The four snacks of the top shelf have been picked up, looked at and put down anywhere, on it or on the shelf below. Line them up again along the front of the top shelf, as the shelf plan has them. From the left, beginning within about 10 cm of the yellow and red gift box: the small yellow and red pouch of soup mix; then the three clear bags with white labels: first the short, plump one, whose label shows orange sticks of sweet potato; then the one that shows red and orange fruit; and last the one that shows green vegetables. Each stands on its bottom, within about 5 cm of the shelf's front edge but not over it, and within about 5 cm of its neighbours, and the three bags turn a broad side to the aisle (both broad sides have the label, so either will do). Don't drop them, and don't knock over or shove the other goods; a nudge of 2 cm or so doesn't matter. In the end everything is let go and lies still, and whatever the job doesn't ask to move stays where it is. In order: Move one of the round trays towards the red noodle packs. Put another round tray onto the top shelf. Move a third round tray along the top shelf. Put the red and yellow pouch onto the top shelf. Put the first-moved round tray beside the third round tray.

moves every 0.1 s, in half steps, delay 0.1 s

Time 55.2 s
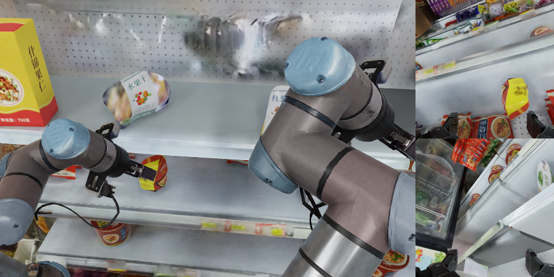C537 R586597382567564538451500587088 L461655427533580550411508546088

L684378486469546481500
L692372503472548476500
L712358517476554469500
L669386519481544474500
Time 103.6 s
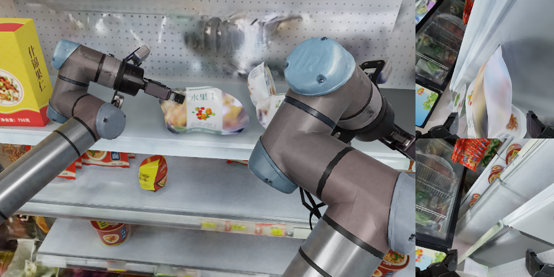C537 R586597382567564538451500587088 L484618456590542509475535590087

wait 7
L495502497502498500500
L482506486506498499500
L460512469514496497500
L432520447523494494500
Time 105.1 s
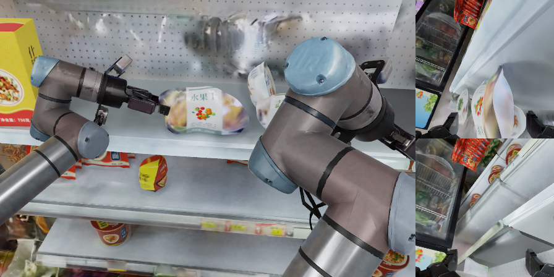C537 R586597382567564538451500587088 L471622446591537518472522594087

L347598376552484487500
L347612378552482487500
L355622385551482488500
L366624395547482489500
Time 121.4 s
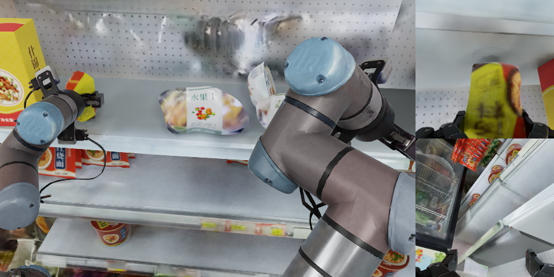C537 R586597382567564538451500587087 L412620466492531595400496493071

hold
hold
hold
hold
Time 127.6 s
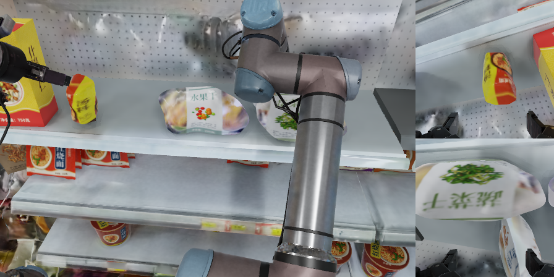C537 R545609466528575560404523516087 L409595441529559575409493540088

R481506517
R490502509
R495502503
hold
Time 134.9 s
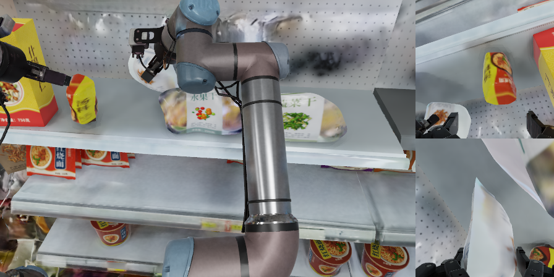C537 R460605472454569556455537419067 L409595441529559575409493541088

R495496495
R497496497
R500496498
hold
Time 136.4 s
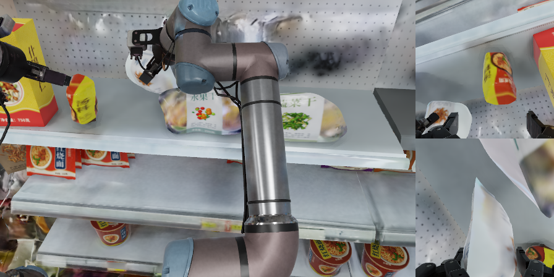C537 R457609468452571551462535415067 L409595441529559575409493541088

R426606413480452486490
R451570440487468491490
R471538464493482496490
R485520481497490497490
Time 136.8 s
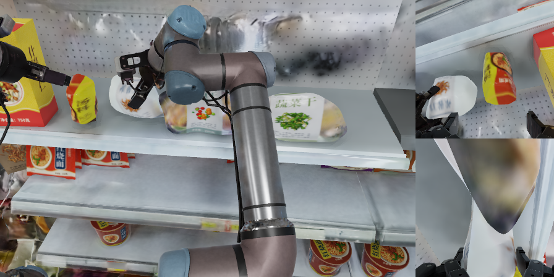C537 R448621459448578536481530407067 L409595441529559575409493541088

R491510490
R495504495
R497502497
hold
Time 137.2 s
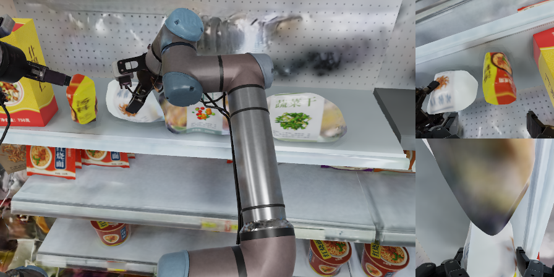C537 R447622457448578534483530406067 L409595441529559575409493541088

hold
hold
hold
R500498502500502500521
R500498502500502500521
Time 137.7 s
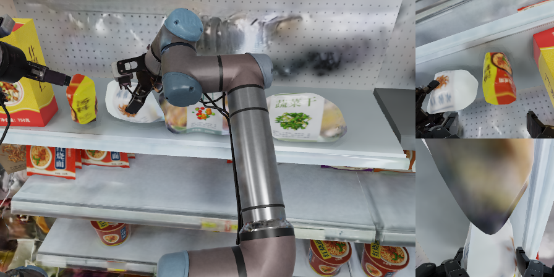C537 R447622457448578534483530406067 L409595441529559575409493541088

R500498502500502500521
R500498502500500500521
R500500502500500500516
hold
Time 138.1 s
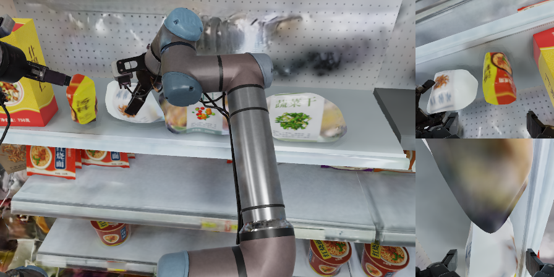C537 R447622457448578535483530406087 L409595441529559575409493541088

R500504502
R500506502
hold
hold
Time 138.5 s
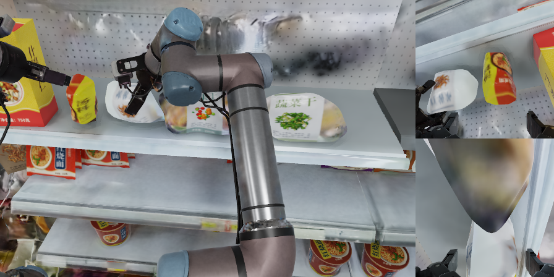C537 R447622457448578535483530406087 L409595441529559575409493541088

hold
hold
hold
hold
hold
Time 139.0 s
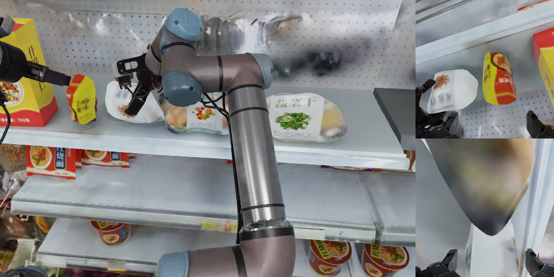C537 R447622457448578534483530406087 L409595441529559575409493541088

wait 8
R516490498499504502500
R562466500498514507500
R629434496495530512500
R700398483492548518500
R762366461490564525500
R719388462491554521500
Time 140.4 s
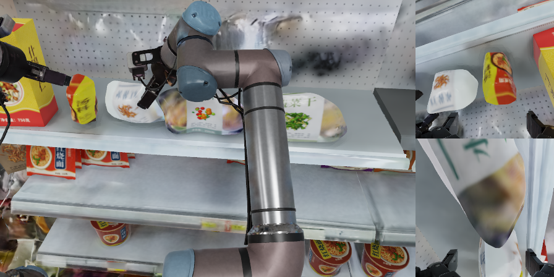C537 R465613457449577540468526409087 L409595441529559575409493541088

R741372434490564527500
R674408444493548520500
R698390415493560524500
R708378388495570530500
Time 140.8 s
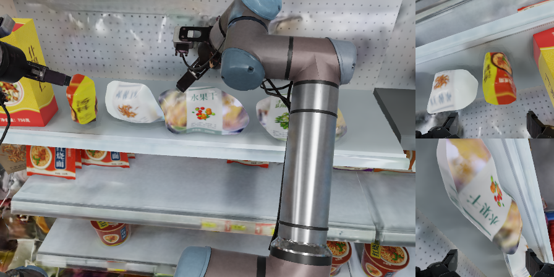C537 R491599450453573549445519419087 L409595441529559575409493541088

R666402404495558524500
R665394382496566528500
R646398372499566529500
R632402365499568531500
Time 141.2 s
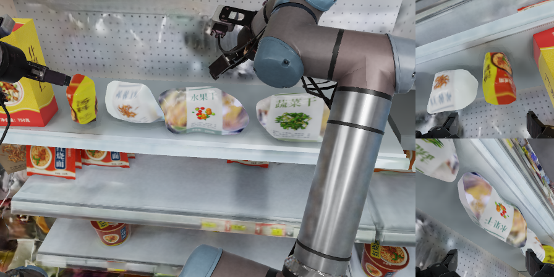C537 R513586437460569560423510437087 L409595441529559575409493541088

R605414374501562529500
R575436402501550522500
R544460434501532514500
R524478463502520508500
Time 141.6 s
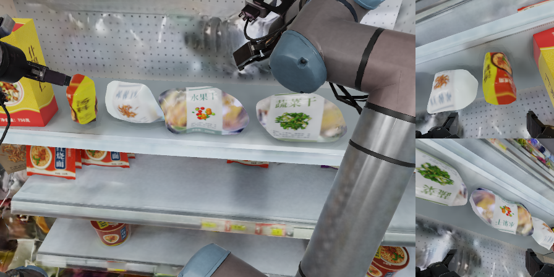C537 R526576423469565569410502457087 L409595441529559575409493541088

R512490481501510504500
R506496492
R503500497
hold
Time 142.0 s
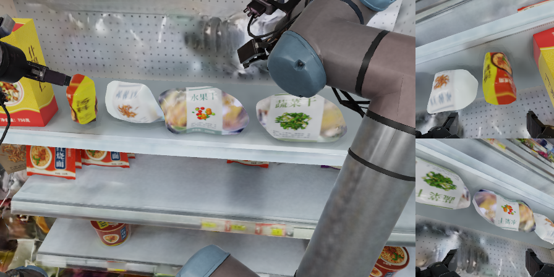C537 R527574420471564571408501461087 L409595441529559575409493541088

hold
hold
hold
hold
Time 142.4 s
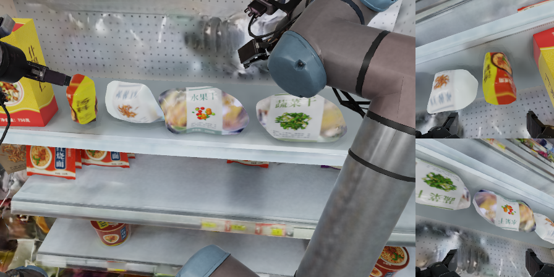C537 R527574420471564571408500461087 L409595441529559575409493541088

hold
hold
hold
hold
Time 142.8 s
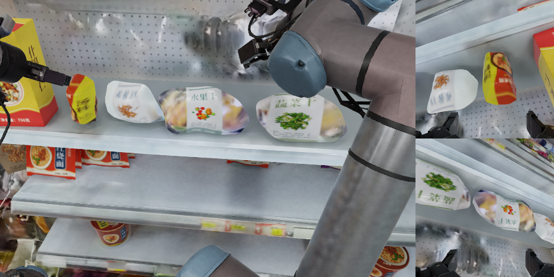C537 R527574420471564571408500461087 L409595441529559575409493541088

hold
hold
hold
hold
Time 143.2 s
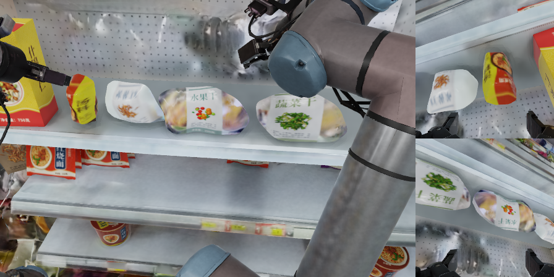C537 R527575420470564571408500461087 L409595441529559575409493541088

done
